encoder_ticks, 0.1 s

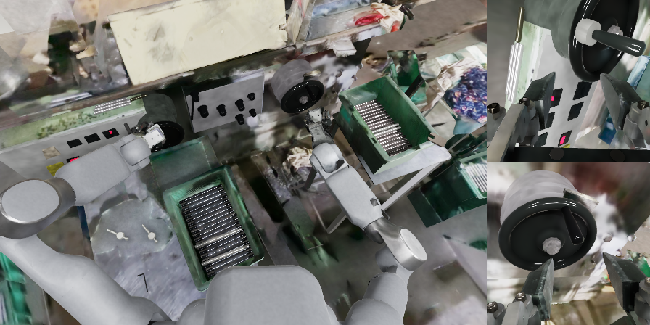R joints -15 57 -20 70 36 -28 19, 808 -248 54, 92 -4 -39, 15 -89 44, 49. L joints 114 50 -53 -93 -77 26 -8, 661 390 105, 66 18 -73, -59 -49 -65, 43. Camera 34 27 1129, 45 0 -89, 0 -100 0
1879,2693,1818,2847,2455,1724,2268,49,3349,2611,1444,996,1172,2346,1953,43

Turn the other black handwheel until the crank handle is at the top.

1879,2691,1817,2847,2456,1724,2270,49,3349,2611,1444,996,1172,2346,1953,44
